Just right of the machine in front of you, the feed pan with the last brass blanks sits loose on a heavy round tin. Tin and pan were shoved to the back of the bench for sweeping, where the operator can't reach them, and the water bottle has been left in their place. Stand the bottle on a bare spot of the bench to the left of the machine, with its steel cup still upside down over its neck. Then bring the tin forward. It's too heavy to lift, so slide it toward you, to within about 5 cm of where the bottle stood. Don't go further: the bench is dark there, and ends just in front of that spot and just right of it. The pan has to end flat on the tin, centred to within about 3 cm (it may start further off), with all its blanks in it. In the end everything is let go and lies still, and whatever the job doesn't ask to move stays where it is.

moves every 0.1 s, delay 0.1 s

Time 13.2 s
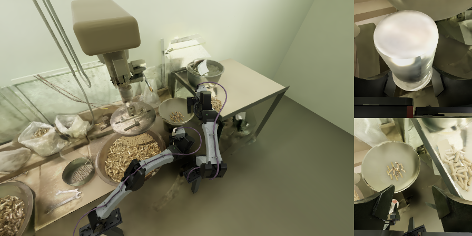C546 R527654428486537592599502515087 L493717408478533592597503523072

L500453501503499498490
L501454503505499495490
L502455504507499492490
L503455505509499491490
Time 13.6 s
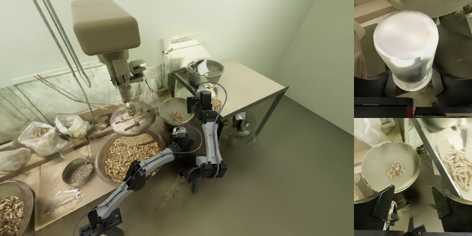C546 R527654428486537592599502515087 L492716407476537590597511522072

L504455505509499491490
L504455505509499491490
L504456505509499491490
L504457505509498490490
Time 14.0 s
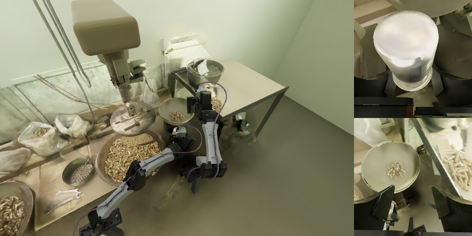C546 R527654428486537592599502515087 L491716407476537590597512521072

L504458506509498489490
L504460506509498489490
L502470504507498491490
L501477502506498493490
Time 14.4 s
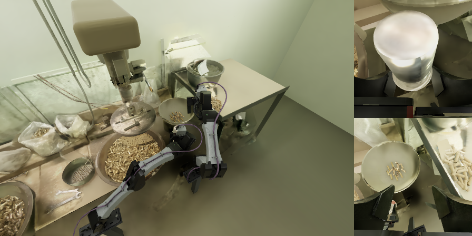C546 R527654428486537592599502515087 L492712408477535591597509521072

L500479502505498494490
L500481502505498495490
L501487501503499496490
L501494501502499497490
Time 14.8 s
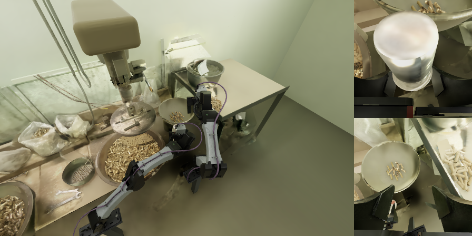C546 R527654428486537592599502515087 L492707408477532592597505523072

L502501501
L502504500
L502505500
L501507500
